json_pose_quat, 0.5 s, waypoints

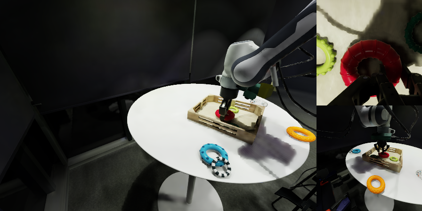R 600 2 24, 0 -1 -100, -35 94 -1, 29. Camera 279 552 403, 77 -42 -48, -49 -87 -4
{"arm": {"position": [0.600, 0.002, 0.024], "rotation": [0.002, -0.180, 0.984, -0.005], "gripper": 0.029}}

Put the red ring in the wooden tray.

{"arm": {"position": [0.600, 0.003, 0.024], "rotation": [0.002, -0.180, 0.984, -0.004], "gripper": 0.047}}
